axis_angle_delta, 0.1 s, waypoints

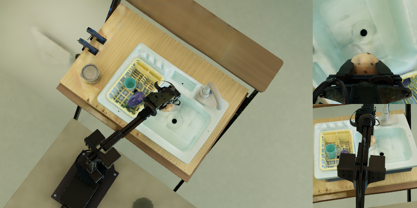R 323 -98 77, -1 0 -100, -88 48 1, 35. Camera 81 -193 1473, 16 9 -98, 53 -85 1

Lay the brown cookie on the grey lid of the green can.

position: 0.1 0.1 0.5; rotation: -0.34 -0.79 -0.52 0.8; gripper: 2.4
